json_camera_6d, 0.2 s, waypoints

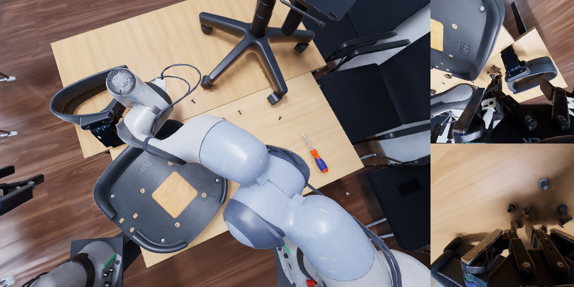R -319 -162 754, -25 -3 97, -4 100 2, 24. L -447 72 404, 10 -29 95, -96 -27 1, 71. Camera 742, 3 -18 -98
{"right": {"position": [-0.319, -0.162, 0.754], "rotation": [0.967, 0.032, 0.253, -0.037, 0.999, 0.016], "gripper": 0.024}, "left": {"position": [-0.447, 0.072, 0.404], "rotation": [-0.254, 0.918, 0.303, -0.962, -0.271, 0.015], "gripper": 0.071}}

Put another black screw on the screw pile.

{"right": {"position": [-0.320, -0.163, 0.754], "rotation": [0.967, 0.032, 0.253, -0.037, 0.999, 0.016], "gripper": 0.024}, "left": {"position": [-0.447, 0.072, 0.404], "rotation": [-0.255, 0.918, 0.303, -0.962, -0.272, 0.014], "gripper": 0.070}}
